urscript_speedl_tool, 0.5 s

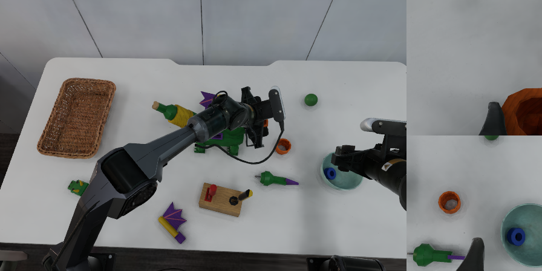R 330 584 240, 3 79 61, 99 4 -10, 74. L 149 701 397, 48 79 38, 19 32 -93, 58. Camera 855, -2 90 44, 100 3 0

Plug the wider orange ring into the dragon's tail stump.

speedl(in_tool([0.000, 0.000, 0.000, 0.00, 0.00, 0.00]), a=5) # right
rq_move(64) # right
speedl(in_tool([-0.023, -0.001, 0.003, 0.00, 0.00, 0.00]), a=5) # left
rq_move(213) # left
